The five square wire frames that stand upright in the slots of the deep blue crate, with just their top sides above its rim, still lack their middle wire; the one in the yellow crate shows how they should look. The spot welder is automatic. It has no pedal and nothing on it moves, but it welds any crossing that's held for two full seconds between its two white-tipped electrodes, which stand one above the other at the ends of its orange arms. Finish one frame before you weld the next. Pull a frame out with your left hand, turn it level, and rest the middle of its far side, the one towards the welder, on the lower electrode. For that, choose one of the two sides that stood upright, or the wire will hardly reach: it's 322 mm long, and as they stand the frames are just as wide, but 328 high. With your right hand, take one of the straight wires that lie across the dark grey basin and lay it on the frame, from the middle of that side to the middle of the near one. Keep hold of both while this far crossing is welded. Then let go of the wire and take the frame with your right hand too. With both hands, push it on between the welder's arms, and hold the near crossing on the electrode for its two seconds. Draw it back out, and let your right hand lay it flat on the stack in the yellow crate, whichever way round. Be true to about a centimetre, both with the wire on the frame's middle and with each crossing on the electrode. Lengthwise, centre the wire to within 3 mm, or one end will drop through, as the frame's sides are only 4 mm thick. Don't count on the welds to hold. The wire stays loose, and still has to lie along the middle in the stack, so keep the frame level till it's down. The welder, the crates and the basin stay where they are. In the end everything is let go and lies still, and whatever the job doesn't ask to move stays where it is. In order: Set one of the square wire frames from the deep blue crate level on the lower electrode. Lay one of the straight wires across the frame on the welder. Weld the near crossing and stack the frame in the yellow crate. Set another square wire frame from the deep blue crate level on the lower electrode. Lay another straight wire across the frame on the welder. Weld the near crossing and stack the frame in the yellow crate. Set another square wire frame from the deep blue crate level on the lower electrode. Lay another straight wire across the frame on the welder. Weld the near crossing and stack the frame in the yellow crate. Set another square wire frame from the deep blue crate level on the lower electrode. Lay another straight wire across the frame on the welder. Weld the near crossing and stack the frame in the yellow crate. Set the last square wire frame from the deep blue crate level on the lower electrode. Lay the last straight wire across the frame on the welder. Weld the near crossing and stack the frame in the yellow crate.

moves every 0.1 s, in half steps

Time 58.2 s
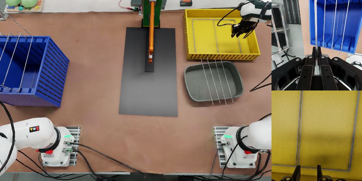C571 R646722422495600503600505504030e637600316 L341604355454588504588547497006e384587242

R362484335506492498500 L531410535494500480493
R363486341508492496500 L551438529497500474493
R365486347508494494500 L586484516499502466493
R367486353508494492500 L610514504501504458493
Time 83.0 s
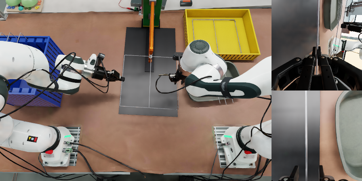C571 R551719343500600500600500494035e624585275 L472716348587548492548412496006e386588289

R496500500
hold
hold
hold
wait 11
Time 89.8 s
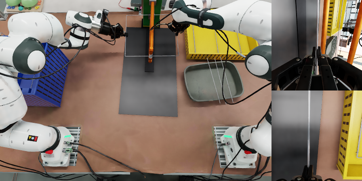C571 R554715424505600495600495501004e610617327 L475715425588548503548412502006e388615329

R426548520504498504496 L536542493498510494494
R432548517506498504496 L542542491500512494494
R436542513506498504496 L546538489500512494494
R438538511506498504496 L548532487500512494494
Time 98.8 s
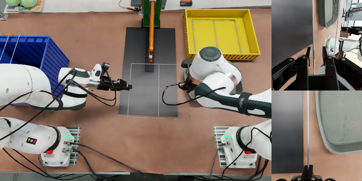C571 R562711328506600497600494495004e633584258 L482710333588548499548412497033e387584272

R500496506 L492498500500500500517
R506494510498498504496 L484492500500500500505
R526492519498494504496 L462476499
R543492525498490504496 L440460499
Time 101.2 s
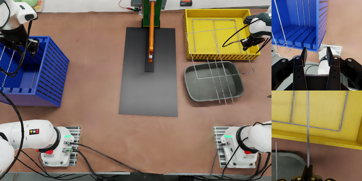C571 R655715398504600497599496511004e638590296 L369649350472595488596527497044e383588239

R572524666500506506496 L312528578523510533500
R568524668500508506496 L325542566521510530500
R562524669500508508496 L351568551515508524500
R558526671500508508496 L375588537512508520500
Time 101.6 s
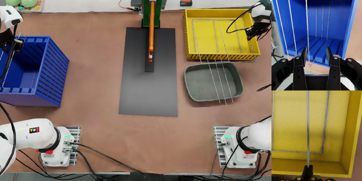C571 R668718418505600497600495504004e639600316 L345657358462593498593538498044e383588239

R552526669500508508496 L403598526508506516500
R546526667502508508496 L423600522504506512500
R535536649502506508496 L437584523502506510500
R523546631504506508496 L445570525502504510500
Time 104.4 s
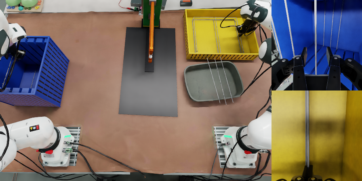C571 R679752449501600497600499497004e647640344 L331678362456590501590544497044e382586246

L502498496
L502498496
L502498496
hold
hold
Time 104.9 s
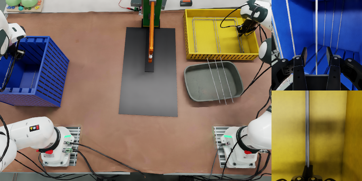C571 R679752449501600497600499497004e647640344 L330678362456590501590544497044e382586246

L502502498
L502504498
hold
hold
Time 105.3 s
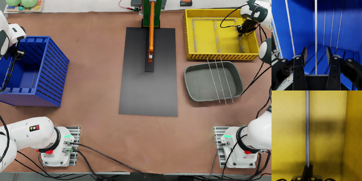C571 R679752449501600497600499497004e647640344 L331678361456590501590544497044e382586246

hold
hold
hold
R498500498500500500514 L500500502500500498460
R498500498500500500514 L500500502500500498460
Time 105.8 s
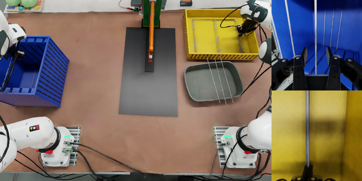C571 R679752449501600497600499497010e647640344 L331678361456590501590544497037e382586246

R498500498500500500514 L500500502500500498460
L500500502500500498469
L500500502500500498484
L504500502500500498493
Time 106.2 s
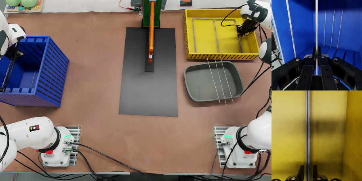C571 R678752449501600497600499497018e647640344 L330678361456590501590544497006e382586246

L504500502500500498493
L504500502500500498493
L504500502
L504500502
L504500502
L504500502
L498500502
L494500502
R500490498 L490492502
R500480498 L486484500
R500450498 L484458500
R500426496 L484434500
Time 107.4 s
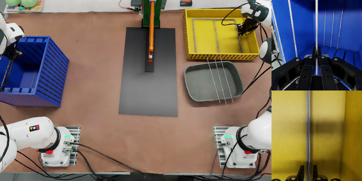C571 R678749450501600498600499497018e646639343 L329676361457590502590543497006e382586245

R500392492 L488406498
R500370488 L490386496
R500366482 L492376496
R502372478 L494374496
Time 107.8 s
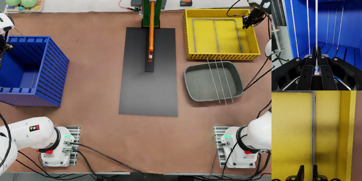C571 R677730451499600500600501497018e646630340 L329661361457590502590543497006e383587242

R493406462494498498512 L494372498
R483440446496496498512 L494370500
R460474415496494498512 L494362502
R438494391498492500500 L494352502
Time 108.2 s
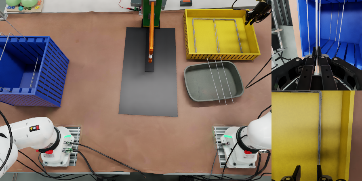C571 R672720446496600500600503498030e644620334 L329641360457590503590543497006e383588241

R411500364502490500500 L494346504
R389498344504488500500 L494344508
R376494329506488500500 L494344512
R370490323506488500500 L492346520
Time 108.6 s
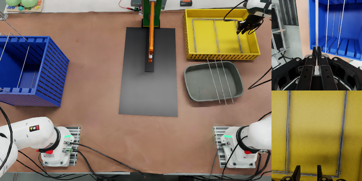C571 R655721428494600502600506504030e638604320 L329617357457590504590544497006e383587241

R370488325506490498500 L493356526494498500494
R372488331506492496500 L495366530492498498494
R373488341508496492500 L513396526494498492494
R371488351508496490500 L532422523496498486494
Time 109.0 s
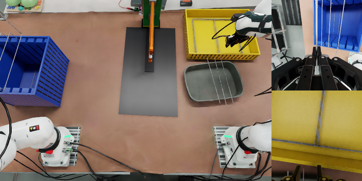C571 R633721404493600504599507510030e634592301 L332597356459591505591541496006e382586247

R377488363510498490500 L564464511498498478494
R381490373510498490500 L588496500499498472494
R408512392510500490500 L618524487501500464494
R432532406508502490500 L641542475503498458494
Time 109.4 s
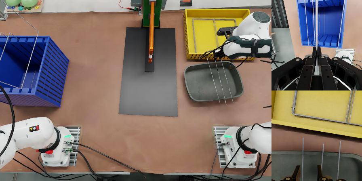C571 R613723384496600507599503513030e633586287 L348595355476597507597525492006e381585248

R465554431506504492500 L657552459507498454494
R489568452504504494500 L661560448507496452494
R503558476504504496500 L661572440507496452494
R508546494 L659582437507494452494
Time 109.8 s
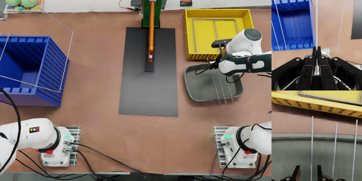C571 R610732373497600509599502513030e632586285 L375601348503599510599499488006e382588239

R504528510 L653596445507494452494
R502514520 L649608453505492452494
R501506524 L643624461503492454493
R499502526 L639636465501492454493
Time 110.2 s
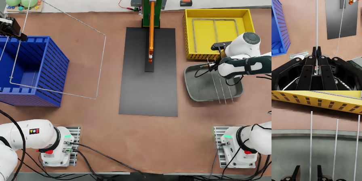C571 R611734372497600509599502513030e632586286 L401612341529595512595473485006e382595224

R499502526 L631650473497490458493
R499502524 L625660477495490460493
R502502520 L614670482493490464493
R502504516 L606676486491490466493
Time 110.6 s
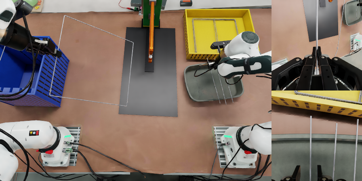C571 R610734374498599510599501511030e631587288 L423633337550586509586452484006e381601215

R502502508 L598680488489490468493
R504502502 L592680490489492468493
R504498498 L588680492489494470493
R504496498 L586678494489496470493
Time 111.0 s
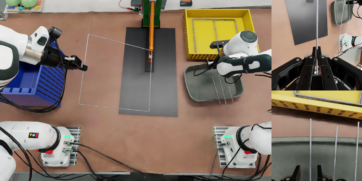C571 R610735375499599510599500511030e631587289 L439657335566575505575435488006e377603212

R504496498 L586678494487496472493
R504496498 L590680498485498472493
R504496496 L594684500483500474493
R502496496 L598688502481502474493
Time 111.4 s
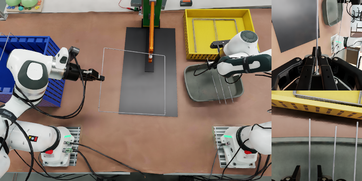C571 R610735375499599510599500511030e631587289 L454680332579562504562422489006e374597222

R500496496 L596684504480504478493
R500496496 L592678504478504480493
R500496496 L582656508480504484493
R500496496 L576632512482504486493
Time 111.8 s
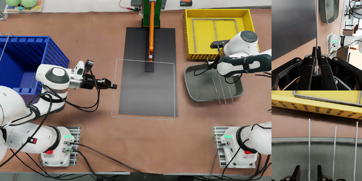C571 R611735375499599510599500511030e631587289 L464700330586552499552415492006e378585247

R500496496 L560600515486502490493
R500496496 L546574513488500494493
R500496496 L530546511492500496493
R500496496 L518528506494500500493
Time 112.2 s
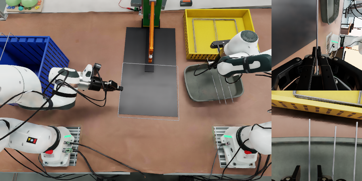C571 R611735375499599510599500511030e631587289 L471711332588547496547412495006e384584270

R500498496 L510516504
L506510502
L504512500
R500502496 L504512500
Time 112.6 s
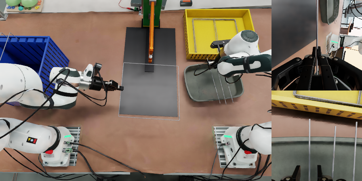C571 R611735375499599510599500511030e631587289 L472712332588547496547412495006e384584271

L504512500
L504512502
L504510502
L502506504
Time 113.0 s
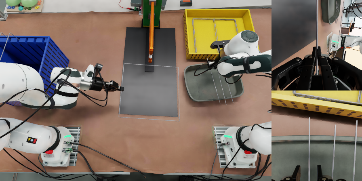C571 R611735374499600510599500511030e631587289 L472713332588548495547412496006e385584272

L500502504
hold
hold
hold
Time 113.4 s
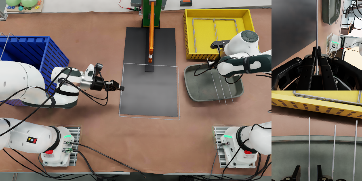C571 R611735374499600510599500511030e631587288 L472713332588547496547412498006e385584274

L498498498
L498498498
R500508502 L498498502
R498516502 L498498508500500498493
R498532502 L498498522500500494493
R498548504 L497500534500500492493
R498554504 L499502544498502490493
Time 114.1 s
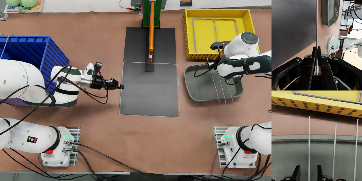C571 R611736374498599511599500511030e631587289 L472712335589546497546411499006e385585275

R498556506 L499506552498504490493
R498546508 L499512554500506492493
R498532510 L499516554500506492493
R496522512 L499520544500506494493
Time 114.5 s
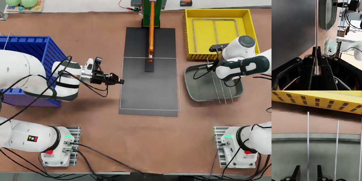C571 R611741373499599510599500511030e630588293 L472713343590543497543410500006e385586283

R496516514 L499522534502508496493
R496514514 L500520522502508498493
R496514514 L500518514502510498493
R496514512 L498514506504508498493
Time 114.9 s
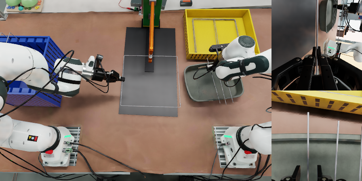C571 R611741373499599511599500511030e630589294 L473715347590543496543410501006e386587289

R496512512 L494510502504508498494
R498510510 L492508498504508498494
R498506506 L492508496502506498494
L492508494502506498494
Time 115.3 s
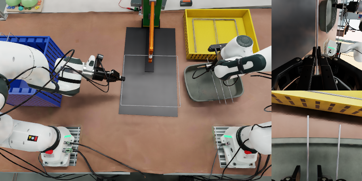C571 R611743375499599510599500511030e629590297 L473715348590542496543409500006e386588290

L492508494502506498494
R498494496 L494508496502506498494
R498494496 L496506496
R500494496 L500504498
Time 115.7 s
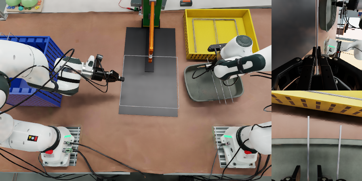C571 R610743375499600510599500511030e629590297 L472716348591542494542409499006e385588291

R500494496 L502502498
R500494496
R500494496
R500494496
R500494496
R500494496
R500496496
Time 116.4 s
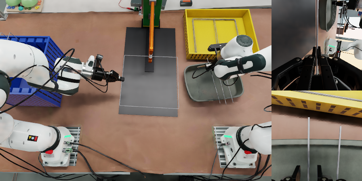C571 R610743375499599510599500511030e629590297 L472716348591541494541409498006e385588292

R500498494
R502500492
R502502492
R502502494
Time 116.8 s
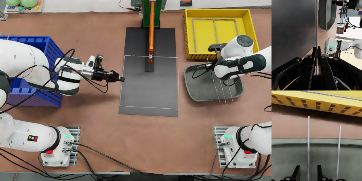C571 R610743375499599510599500511030e629590296 L472716347591541494541409498006e385588292

hold
hold
hold
hold
R500500500500500500470
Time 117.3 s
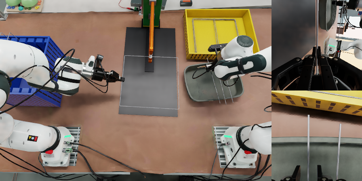C571 R610743375499599510599500511030e629590296 L472716347591541494541409498006e385588292

R500500500500500500470
R500500500500500500471
R500500500500500500489
hold
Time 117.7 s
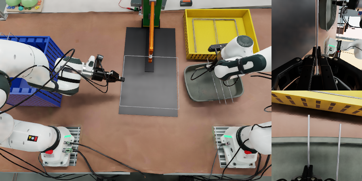C571 R610743375499599510599500511004e629589296 L472716348591541494541409498006e385588292

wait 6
R500490500
R500480500
R500450500
R500424500
R490390496
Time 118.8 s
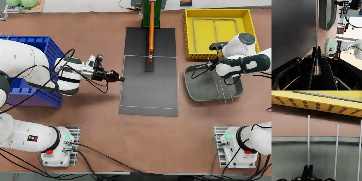C571 R610737374499600509599500511004e631588290 L472716348591542494542409498006e385588292

R480366492500502500497
R446366479500506500497
R417376466500510500497
R375396451500516500497
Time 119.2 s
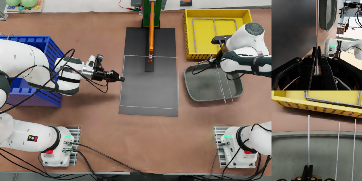C571 R604718370499600509599501510004e634584273 L472716348591542494542409498006e385588292

R347412441498518500497
R331424438496520500497
R325430442496520500497
R323440454498520500497
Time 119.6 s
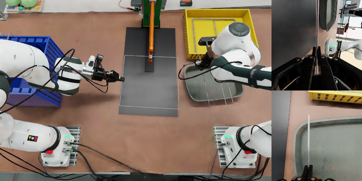C571 R579707359499600508600500503004e634584264 L472716348591542494542409498006e385588292

R319448464498518500497
R315464474498516500497
R308478484496514500497
R300498498496512500497
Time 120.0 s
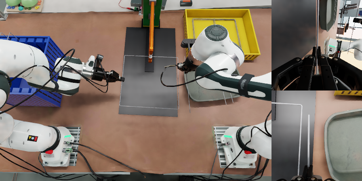C571 R557699351499600510600501499004e631584263 L472716348591542494542409498006e386588292

R298514510494508498497
R301524522496506498497
R305528528498506496497
R329540534498506496497
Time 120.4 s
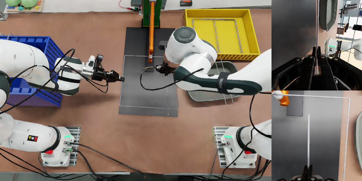C571 R528699348498600508600502498004e620586278 L472716348591542494542409498006e386588292

R353550539498508496497
R395570550500508496497
R427584556502506496497
R455580555502506496497
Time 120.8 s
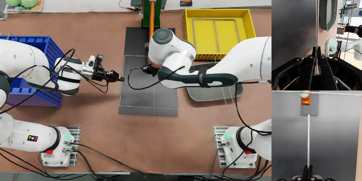C571 R514706350499600506600501498004e611592291 L472716348591542494542409498006e386588292

R469568551504506498497
R475546543504506498497
R479528538506506498497
R479518532506506500497
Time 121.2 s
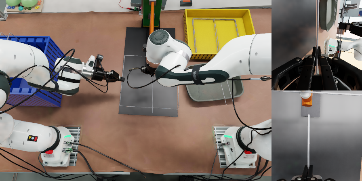C571 R513711353500600505600500498004e608594295 L472716348591542494542409498006e386588292

R481514530508506500497
R483516528508506498497
R483516528506506498497
R483518524504506498497
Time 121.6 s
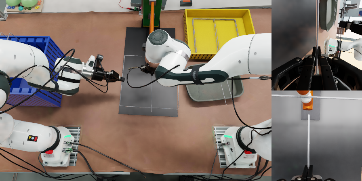C571 R512711354500600507600500497004e608595296 L472716348591542494542409498006e386588292

R486516518
R490512512
R496504504
hold
